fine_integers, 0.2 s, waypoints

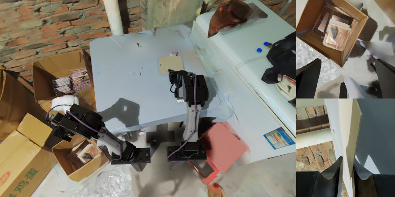R 533 -120 731, 94 3 -33, -33 -1 -95, 12. L 178 525 653, 24 60 -76, 93 -37 0, 85. Camera -160 48 1639, 48 -1 -88, -5 -100 -2
53290,-12017,73124,-14637,14269,-10113,1247,17801,52460,65313,-21822,-14772,-7995,8454

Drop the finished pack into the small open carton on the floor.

53824,-12194,73618,-15037,14652,-9787,1754,17801,52460,65313,-21808,-14803,-8021,8510
